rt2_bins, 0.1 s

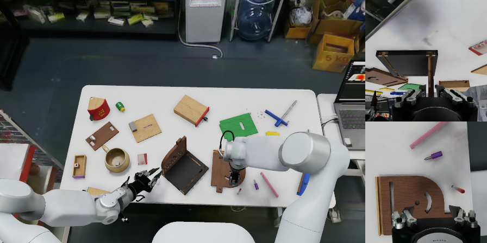R 451 -187 66, 1 0 -100, -100 9 -1, 73. L 459 119 94, 66 -56 -50, 65 76 0, 20. Camera 48 -13 1338, 46 3 -89, 3 -100 -2

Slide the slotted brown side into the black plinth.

0 128 128 128 128 128 128 47 128 128 128 128 128 128 199
